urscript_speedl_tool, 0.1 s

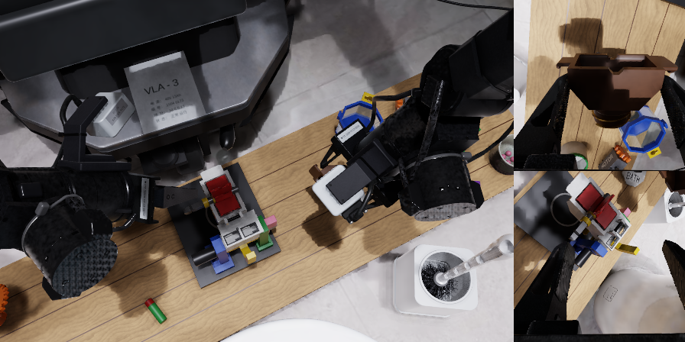R -104 544 179, 59 75 30, 81 -51 -29, 66. L 116 616 211, -33 94 -7, -62 -16 77, 66. Camera 912, 0 94 35, 100 0 0

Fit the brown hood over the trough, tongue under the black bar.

speedl(in_tool([0.013, 0.021, -0.006, 0.12, -0.03, -1.07]), a=5) # right
rq_move(80) # right
speedl(in_tool([-0.071, 0.036, -0.038, -0.04, 0.15, -1.13]), a=5) # left
rq_move(193) # left
